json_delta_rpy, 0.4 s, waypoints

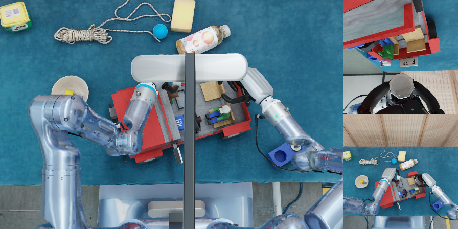R 418 -128 181, -15 95 -26, 95 21 21, 27, tips -31 99 111, -51 120 134, -53 87 95, -55 85 65, -70 83 53. L 434 2 207, -9 -75 -66, 99 -11 -1, 31, tips 21 99 116, 44 120 138, 38 76 82, 48 75 63, 62 70 51. Camera 49 14 1346, 25 0 -97, 0 -100 0

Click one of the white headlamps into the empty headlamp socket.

{"right": {"position": {"x": 5.7, "y": -3.2, "z": -20.6}, "rotation": {"roll": -19.2, "pitch": -13.0, "yaw": 19.3}, "grip": 0.36, "thumb": {"thumb_x": 0.3, "thumb_y": 0.2, "thumb_z": -0.6}, "index": {"index_x": 0.0, "index_y": -0.1, "index_z": 0.0}}, "left": {"position": {"x": -25.0, "y": 149.1, "z": -15.0}, "rotation": {"roll": -3.4, "pitch": -3.3, "yaw": 4.7}, "grip": 0.00, "thumb": {"thumb_x": 0.2, "thumb_y": -0.3, "thumb_z": 0.6}, "index": {"index_x": 0.0, "index_y": 0.2, "index_z": 0.1}, "little": {"little_x": -0.1, "little_y": 0.0, "little_z": -0.1}}}
